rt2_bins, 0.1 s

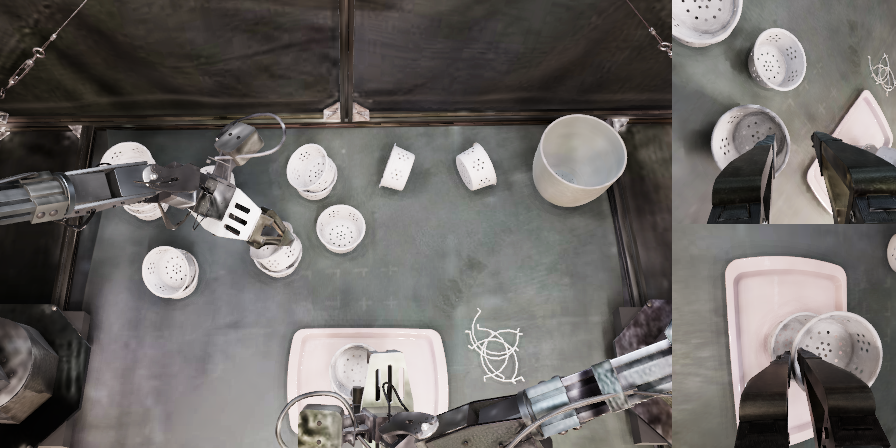R -37 -9 78, 35 33 -87, 93 -2 37, 2. L 179 98 105, 1 -67 -74, -54 -63 56, 28. Camera -172 11 955, 40 1 -92, 0 -100 -1

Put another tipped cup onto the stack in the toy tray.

0 128 128 128 128 128 128 255 127 126 125 128 128 128 145
